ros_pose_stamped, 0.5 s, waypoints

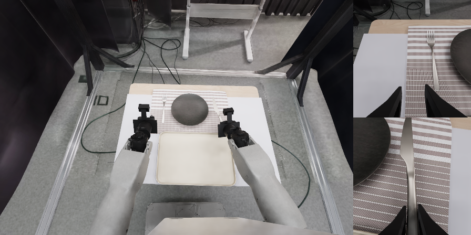R 540 -181 64, 70 8 -71, 13 -99 2, 14. L 542 189 135, 82 -2 -58, -3 -100 0, 27. Base. Head 0 64. Camera 161 59 875, 46 -1 -89, -1 -100 0
right_pose: {position: {x: 0.5401, y: -0.1814, z: 0.0638}, orientation: {x: -0.922, y: -0.065, z: -0.382, w: 0.015}}
right_gripper: {position: 0.0138}
left_pose: {position: {x: 0.5420, y: 0.1886, z: 0.1353}, orientation: {x: 0.888, y: -0.014, z: 0.459, w: 0.006}}
left_gripper: {position: 0.0270}
base: {forward: 0.0000, left: 0.0000, turn_left: 0.000}
head: {pan: 0.000, tilt: 1.117}

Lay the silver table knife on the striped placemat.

right_pose: {position: {x: 0.5866, y: -0.1700, z: 0.0508}, orientation: {x: -0.925, y: 0.026, z: -0.379, w: -0.013}}
right_gripper: {position: 0.0000}
left_pose: {position: {x: 0.5411, y: 0.1879, z: 0.1353}, orientation: {x: 0.888, y: -0.014, z: 0.460, w: 0.007}}
left_gripper: {position: 0.0283}
base: {forward: 0.0000, left: 0.0000, turn_left: 0.001}
